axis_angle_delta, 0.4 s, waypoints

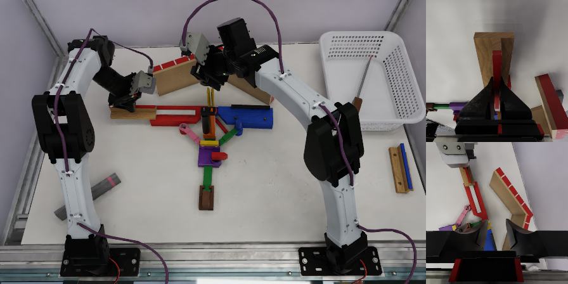R 466 33 183, 42 69 -59, 91 -29 30, 45. L 443 257 64, -1 -49 -87, 100 -4 1, 8. Camera -177 -14 929, 50 3 -87, 0 -100 -3

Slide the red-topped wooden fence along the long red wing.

right position: -2.2 -3.5 -2.6; rotation: 0.41 0.61 0.68 24.1; gripper: 4.4
left position: 0.0 0.0 0.0; gripper: 0.0
